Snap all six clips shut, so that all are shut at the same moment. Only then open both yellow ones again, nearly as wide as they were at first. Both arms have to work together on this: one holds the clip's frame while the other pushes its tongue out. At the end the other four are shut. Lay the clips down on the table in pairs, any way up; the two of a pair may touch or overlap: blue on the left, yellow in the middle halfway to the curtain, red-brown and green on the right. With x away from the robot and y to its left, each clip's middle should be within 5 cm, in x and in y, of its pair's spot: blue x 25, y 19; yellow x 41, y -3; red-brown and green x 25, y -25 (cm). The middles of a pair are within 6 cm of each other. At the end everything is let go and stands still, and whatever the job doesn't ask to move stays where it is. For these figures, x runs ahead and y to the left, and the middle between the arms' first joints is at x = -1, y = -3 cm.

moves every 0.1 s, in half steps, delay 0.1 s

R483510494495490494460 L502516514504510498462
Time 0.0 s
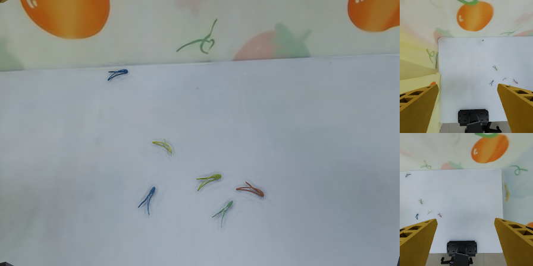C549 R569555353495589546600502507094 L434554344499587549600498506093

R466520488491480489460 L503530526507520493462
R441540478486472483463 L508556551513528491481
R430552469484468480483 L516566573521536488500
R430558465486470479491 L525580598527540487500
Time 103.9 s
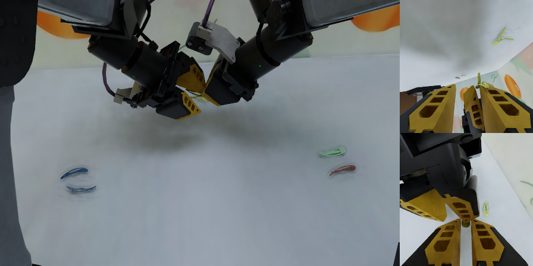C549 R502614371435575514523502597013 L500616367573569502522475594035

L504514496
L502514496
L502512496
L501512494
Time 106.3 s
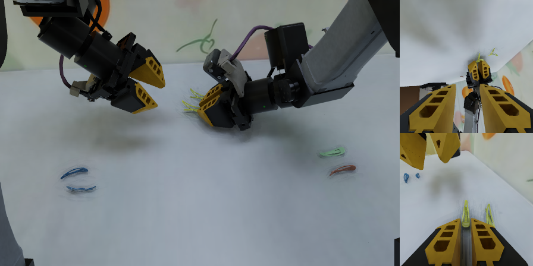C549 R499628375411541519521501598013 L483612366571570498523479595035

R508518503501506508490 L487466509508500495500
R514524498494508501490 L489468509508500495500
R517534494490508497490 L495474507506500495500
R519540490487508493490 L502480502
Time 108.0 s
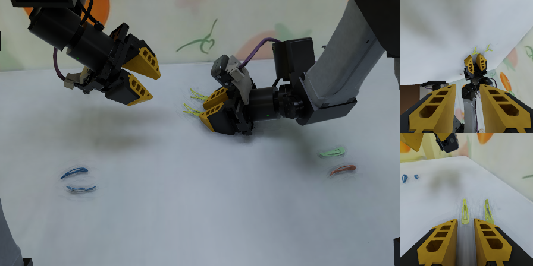C549 R503630375411539522525503597031 L481608367573569500523476594035

R543424485502496500509
R536416482506492503500
R529422475504488504500
R523434471503488506500
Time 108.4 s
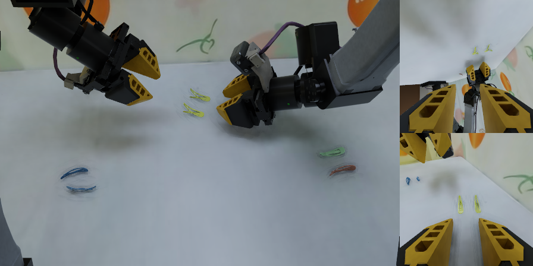C549 R511621376412541526529502596039 L481608367573569500523476594035

R511450473501488506500
R499460476503488506500
R494464481505488506500
R492464483507488507500
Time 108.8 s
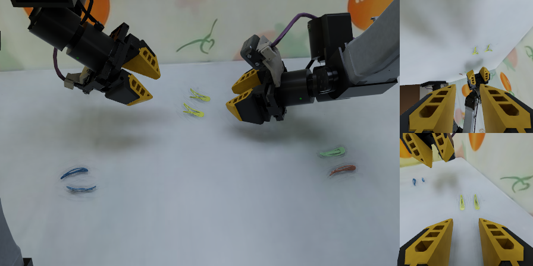C549 R513620374413542524528504596039 L481608367573569500523476594035

R493462487507488507500
R493460489507490507500
R493464491507492507500
R496474496507494505500
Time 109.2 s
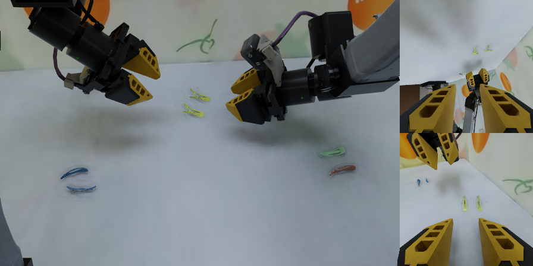C549 R512616373411540522525502597039 L481608367573569500523476594035

R498490498
hold
hold
hold
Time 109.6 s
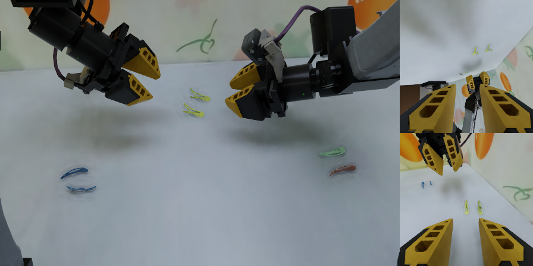C549 R512615372410538521523501597039 L481608367573569500523476594035

hold
hold
hold
hold
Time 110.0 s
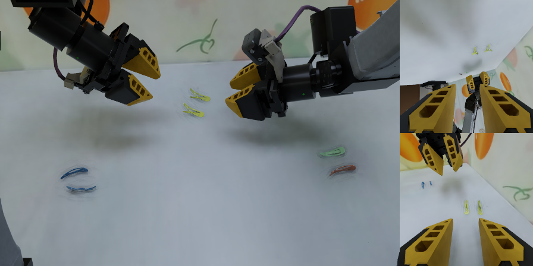C549 R512615372410538521523501597039 L481608368573569500523476594035

hold
hold
hold
hold
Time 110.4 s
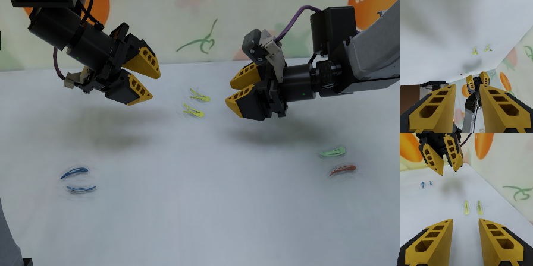C549 R512615372410538521523501597039 L481608368573569500523476594035

hold
hold
hold
hold
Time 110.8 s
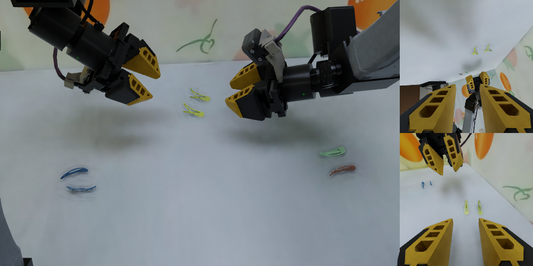C549 R512615372410538521523501597039 L481608368573569500523476594035

done
